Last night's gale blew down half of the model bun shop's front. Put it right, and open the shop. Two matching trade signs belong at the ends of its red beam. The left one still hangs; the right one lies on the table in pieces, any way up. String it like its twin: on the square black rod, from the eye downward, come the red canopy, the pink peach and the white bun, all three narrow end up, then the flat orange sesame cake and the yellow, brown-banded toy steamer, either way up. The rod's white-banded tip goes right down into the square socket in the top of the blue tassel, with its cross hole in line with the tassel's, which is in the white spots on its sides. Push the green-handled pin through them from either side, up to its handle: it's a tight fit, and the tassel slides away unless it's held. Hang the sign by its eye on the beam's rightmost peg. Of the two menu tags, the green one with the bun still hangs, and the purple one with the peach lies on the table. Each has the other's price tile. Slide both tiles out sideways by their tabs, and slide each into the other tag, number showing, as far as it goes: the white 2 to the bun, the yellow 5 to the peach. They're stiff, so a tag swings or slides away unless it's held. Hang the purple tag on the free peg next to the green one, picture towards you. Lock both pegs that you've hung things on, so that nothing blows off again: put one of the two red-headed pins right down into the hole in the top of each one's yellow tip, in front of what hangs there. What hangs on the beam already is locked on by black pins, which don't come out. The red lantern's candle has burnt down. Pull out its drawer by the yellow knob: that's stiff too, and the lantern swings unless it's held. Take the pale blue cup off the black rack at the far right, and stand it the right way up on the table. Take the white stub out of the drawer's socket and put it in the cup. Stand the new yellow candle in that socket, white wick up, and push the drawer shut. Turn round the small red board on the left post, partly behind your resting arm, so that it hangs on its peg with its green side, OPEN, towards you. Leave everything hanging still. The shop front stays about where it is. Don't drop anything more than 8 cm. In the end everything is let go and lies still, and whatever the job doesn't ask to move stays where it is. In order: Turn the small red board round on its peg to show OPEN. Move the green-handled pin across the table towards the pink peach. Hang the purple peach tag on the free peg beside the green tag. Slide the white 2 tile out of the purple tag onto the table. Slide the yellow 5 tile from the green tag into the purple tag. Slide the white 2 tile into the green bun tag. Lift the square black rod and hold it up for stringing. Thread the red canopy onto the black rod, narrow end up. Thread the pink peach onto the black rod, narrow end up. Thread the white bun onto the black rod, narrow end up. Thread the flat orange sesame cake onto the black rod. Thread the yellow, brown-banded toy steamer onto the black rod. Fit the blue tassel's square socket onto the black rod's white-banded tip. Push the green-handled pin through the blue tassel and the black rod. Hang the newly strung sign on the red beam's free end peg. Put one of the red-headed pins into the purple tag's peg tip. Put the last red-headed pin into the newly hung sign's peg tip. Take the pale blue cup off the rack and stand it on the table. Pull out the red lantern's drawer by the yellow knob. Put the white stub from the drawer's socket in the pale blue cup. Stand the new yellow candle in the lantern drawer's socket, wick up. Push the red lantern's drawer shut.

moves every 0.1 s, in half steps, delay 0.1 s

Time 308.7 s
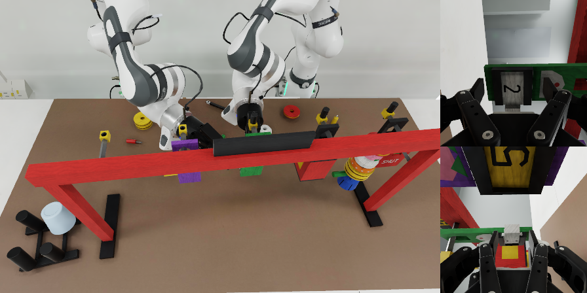C554 R513647345574502432499600502050e420587476 L529647347504504400501600504075e588585493

R453482555 L503530632529490559460
R461482551 L506542646538486579460
R473484539 L508558654546478593460
R483486530 L506568658554472601476
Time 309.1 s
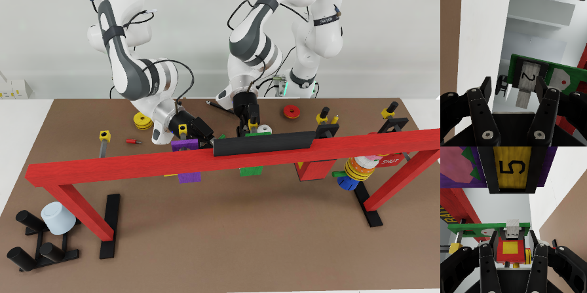C554 R508646349573502432498600502050e418585481 L528653361507519402475595517052e593583498

R491488522 L504572658554464603490
R494490518 L502574658556458601500
R494490516 L502576656554448597500
R494490516 L500576656556442593500
